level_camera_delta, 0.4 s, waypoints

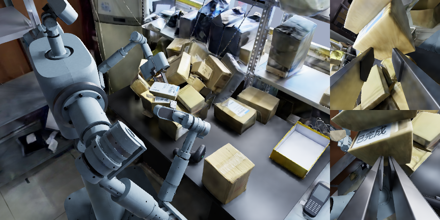R 1 826 878, -26 57 78, 92 38 3, 8. L -3 827 1052, 40 45 -80, -77 63 -3, 36. Camera 1089, 0 68 73, 100 0 0

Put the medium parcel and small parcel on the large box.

R597477421500491500499 L580473417499491499499
